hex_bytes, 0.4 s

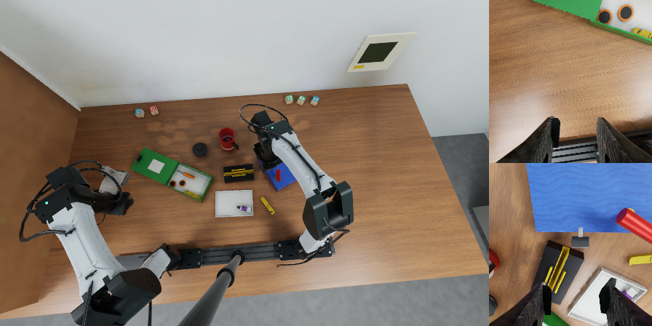R 76 745 280, -3 100 3, 46 4 -89, 48. L -399 682 115, 2 98 20, 99 1 -12, 35. Camera 896, -1 94 34, 100 1 0

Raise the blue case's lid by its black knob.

80580194C7FC7FE8088B6800800800800800800A6C
